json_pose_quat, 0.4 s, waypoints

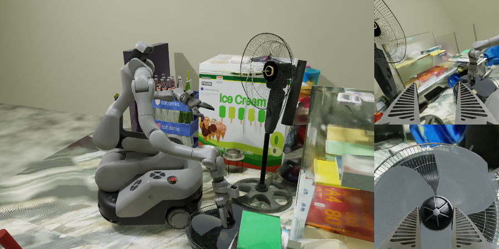R 443 -450 219, 22 -14 -96, -54 -84 0, 77. L 384 172 633, 56 -81 -17, -82 -50 -30, 95. Base. Head -18 31. Camera 153 -1920 1312, 4 94 -34, 100 -5 0
{"right": {"position": [0.443, -0.450, 0.219], "rotation": [0.038, 0.951, -0.278, 0.128], "gripper": 0.077}, "left": {"position": [0.384, 0.172, 0.633], "rotation": [0.211, 0.613, -0.456, 0.610], "gripper": 0.095}, "base": [0.000, 0.000, 0.000], "head": [-0.322, 0.543]}

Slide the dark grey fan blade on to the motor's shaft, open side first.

{"right": {"position": [0.442, -0.436, 0.276], "rotation": [0.020, 0.956, -0.264, 0.129], "gripper": 0.068}, "left": {"position": [0.384, 0.172, 0.634], "rotation": [0.210, 0.612, -0.455, 0.611]}, "base": [0.000, 0.000, -0.001]}
